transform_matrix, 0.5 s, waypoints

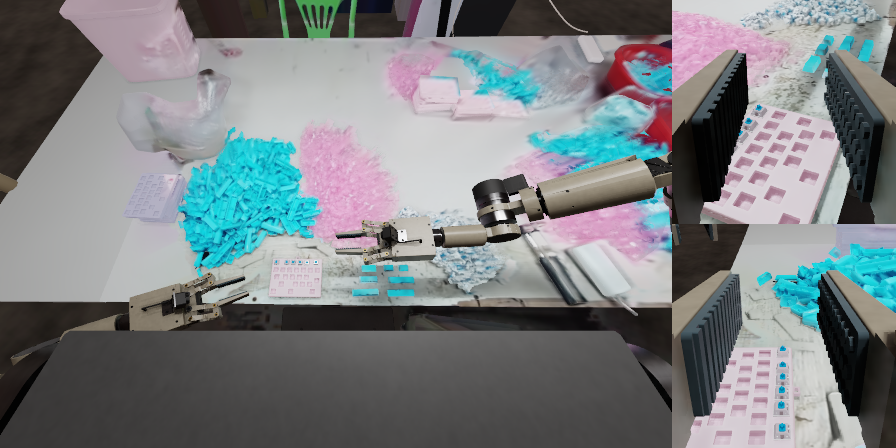R 337 -10 172, 1 98 -19, 100 -1 -1, 28. L 249 208 147, 36 -91 -21, -93 -37 1, 28. Base. Head 0 66. Camera 172 2 640, 41 1 -91, 0 -100 -1
right matrix: 0.006 1.000 0.005 0.337 0.185 -0.006 0.983 -0.010 0.983 -0.005 -0.185 0.172; gripper: 0.028
left matrix: 0.085 -0.927 0.365 0.249 -0.193 -0.374 -0.907 0.208 0.978 0.007 -0.211 0.147; gripper: 0.028
base: 0.000 0.000 0.000
head: 0.000 1.151

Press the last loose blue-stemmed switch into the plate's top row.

done
